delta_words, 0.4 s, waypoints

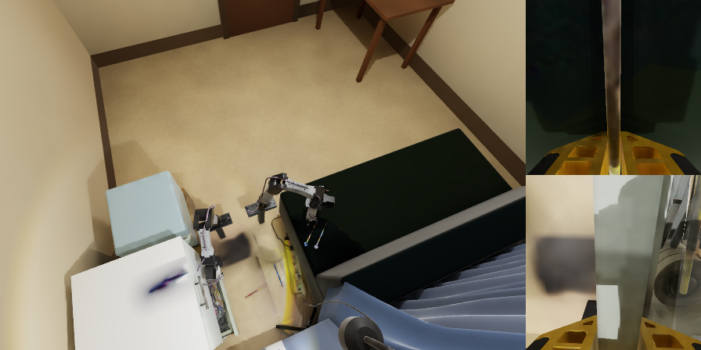R -290 1732 264, 2 100 2, -93 3 -38, 19. L 310 1605 588, -1 100 0, -97 -1 26, 5. Camera 1914, 0 89 46, 100 0 0

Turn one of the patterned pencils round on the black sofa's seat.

R left 11 near 6 tipleft 1 close 19 L left 2 down 10 near 3 tipaway 1 cw 4 close 5
